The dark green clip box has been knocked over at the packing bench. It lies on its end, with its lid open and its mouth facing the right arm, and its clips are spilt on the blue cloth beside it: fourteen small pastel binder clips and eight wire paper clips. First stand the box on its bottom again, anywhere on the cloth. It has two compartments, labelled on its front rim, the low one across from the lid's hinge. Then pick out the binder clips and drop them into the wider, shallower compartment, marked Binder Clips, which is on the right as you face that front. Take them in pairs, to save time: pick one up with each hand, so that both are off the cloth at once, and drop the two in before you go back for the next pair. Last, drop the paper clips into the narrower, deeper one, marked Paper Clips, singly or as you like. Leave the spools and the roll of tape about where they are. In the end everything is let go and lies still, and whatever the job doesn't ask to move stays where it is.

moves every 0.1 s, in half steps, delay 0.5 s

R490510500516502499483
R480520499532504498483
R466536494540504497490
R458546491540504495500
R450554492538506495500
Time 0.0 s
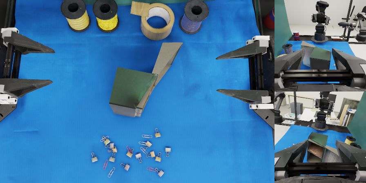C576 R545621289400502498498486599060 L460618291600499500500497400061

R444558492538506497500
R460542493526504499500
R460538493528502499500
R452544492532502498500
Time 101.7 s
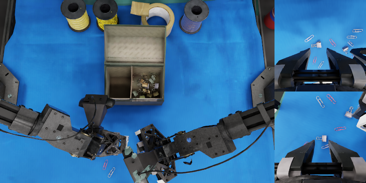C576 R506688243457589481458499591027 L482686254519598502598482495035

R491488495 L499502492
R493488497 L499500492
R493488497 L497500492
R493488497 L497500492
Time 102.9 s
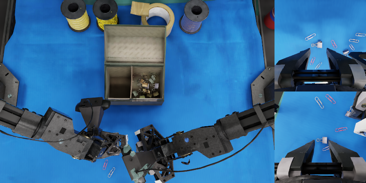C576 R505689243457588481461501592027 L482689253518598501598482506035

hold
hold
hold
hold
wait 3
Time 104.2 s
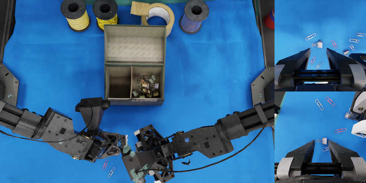C576 R504688242456588480461501592029 L482689252518598501598482506035

R508538501501500494500 L496522501503502504500
R509534503503500493500 L496518503
R509534503503500493500 L496518503
R504532501 L500518500
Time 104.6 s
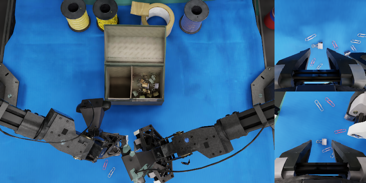C576 R504688242455587480461501592041 L482691252518598501598482506035

R504530499 L498516502
R504524501 L500510500
R504518499 L498508500
R502518502 L498508502
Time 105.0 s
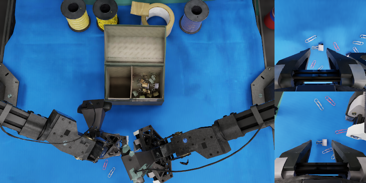C576 R504690242456587481461501592041 L482693252517599502598483506035

R504518501 L498506502
R502518502 L498506500
R502514500 L498506500
R502508500
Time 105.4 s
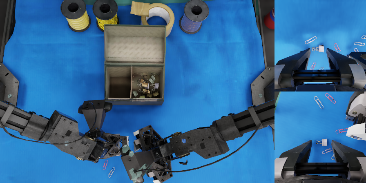C576 R504692242456588481461501592041 L482694252516599502598483505035

L498504500
hold
hold
R500502500500500500467 L498504502500500502473
R500500500500500500467 L498504502500500502473
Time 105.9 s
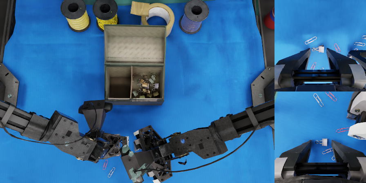C576 R504694243457589481461501592041 L482694252516599502599484505035

R502502500500500500479 L500502502500500500483
R502502500500500500483 L498502502500500500483
R502502500500500500483 L498502502500500500483
R502502500500500500483
R503486506 L501486504
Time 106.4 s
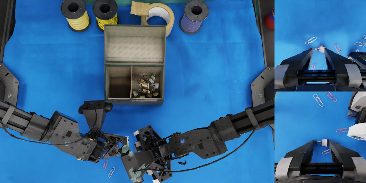C576 R504694242457588481461501592027 L482695252516599502599484505026

R506468509502500500490 L501470506502504498490
R507440529505500503490 L513446518502512489490
R508416545508500511490 L529422525503520481490
R511402573508500513490 L544412545504524479490
R517404597510500512490 L553412562506524479490
R517420599510502510490 L556424565506518479490
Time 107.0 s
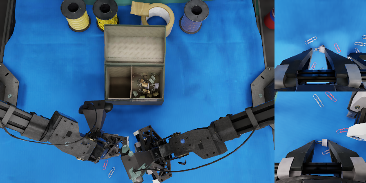C576 R504694243458589482461501592026 L482694252516599502599484504026

R515436589508502511490 L557430559504516479490
R518448580508500509490 L554438554505516481490
R513462553505500507490 L541452536502508486490
R514468556503500506490 L539456536502508486490
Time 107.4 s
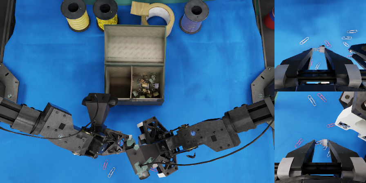C576 R507682250454588485461495592026 L486684256524597502597476490026

R515468562505498505490 L544456541503512483490
R516462580505502507490 L552450552505514481490
R513474561505504505490 L542458541501506484490
R514478558505502505490 L539462540503508483490
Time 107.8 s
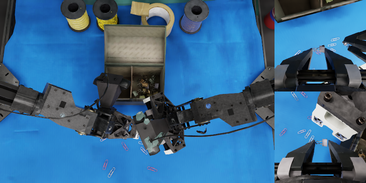C576 R509673265450586490462488592026 L494677267532595503593470478026

R515480562507498507490 L540464542505514481490
R514480569505502507490 L540466542505514481490
R512484569506504509490 L539470548506514479490
R512488559508502509490 L535472541508516478490
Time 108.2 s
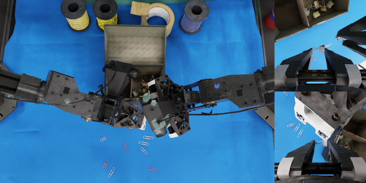C576 R511668276447585493462484591026 L500673273537593502589465470026

R510490543505502507490 L527476530507512481490
R507494537505502507490 L517484529509512482490
R505496532508500509490 L513488526511514482490
R504496526507500507490 L510488523509512484490
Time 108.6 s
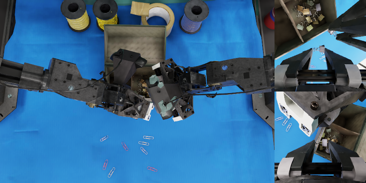C576 R513666286445583496462479590026 L505671280544590502583460461026

R504498524507500507490 L508486521509514484490
R504498522507500507490 L508484521512518486490
R503498518505500505490 L507484517510512488490
R503498518 L505486517510512490490
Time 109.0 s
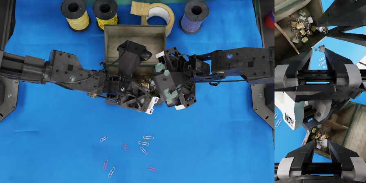C576 R514665294441581500463474589026 L510670285553584502574454450026

R503500518503498504490 L503488516513516492490
R504500513 L503488516511514492490
R502500512 L503486516509512494490
R502502512502500502490 L502488514511512496490
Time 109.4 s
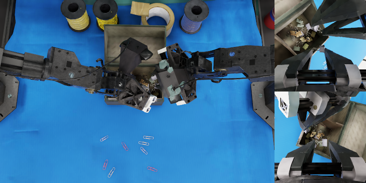C576 R515665297439579502464470588026 L511671287558581501567454442026

R502500510 L502488512508508497490
R505502507 L501488508503504495490
R505502505 L501490506
R503500506 L501488506
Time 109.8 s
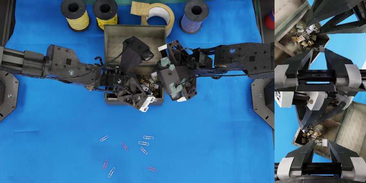C576 R515666299438578503463468587026 L511671289560580501559456432026

R503500504 L501488508
R503500504 L501488508
L499490506
L500490502
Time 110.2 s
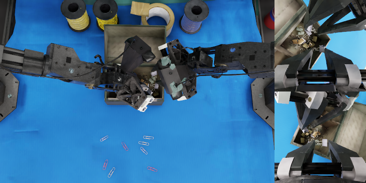C576 R515666300437578503463467587026 L511671290560580501556459428026

L500492500
hold
hold
hold
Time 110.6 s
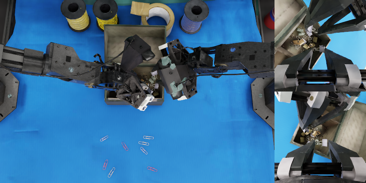C576 R515666300437578503463467587026 L511671290561579501556458428026

hold
R500498498500500500514 L499498496500500500514
R499498496500500500508 L499496496500500500508
R500490486498504498505 L496488487497498507505
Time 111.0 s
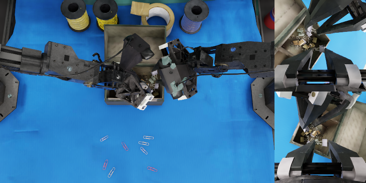C576 R515666301437578503463467587026 L511669291562579501555458428026

R500482478493510497500 L490484479496496513500
R497480446493512495500 L484480452493494517500
R491480424491512497500 L479478428489496520500
R489482437 L485482440492498514500
R489488437498504500500 L483488440494498511500
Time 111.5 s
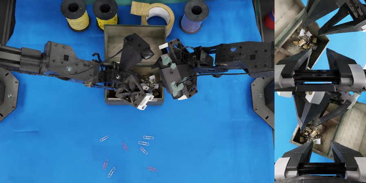C576 R515666301437578504464467587034 L511669291561579502556458428034

R492492430496510499500 L480492434494496513500
R490494420496510499500 L477494429494496513500
R489502415498506498500 L476498421495498515500
R489508415497508496500 L474502419495496515500
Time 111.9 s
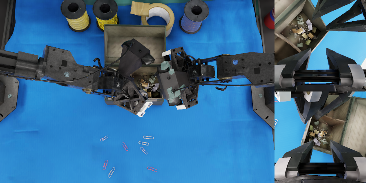C576 R516665293441581505472473592033 L507668284552585500563462432034

R492512416497510496500 L474504423493496516500
R493516414497510496500 L474512419493496517500
R491518414497510496500 L472520422495496519500
R492518416498508498500 L472522422495496519500
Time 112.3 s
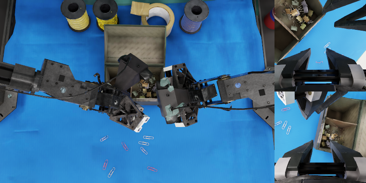C576 R516664282442581507479477595033 L502668274544590498568465436034

R492520416496510499500 L472526422495496519500
R491524414496510499500 L473530424495494519500
R492526418497510496500 L473530428495494517500
R492530418498512498500 L473534428493494519500
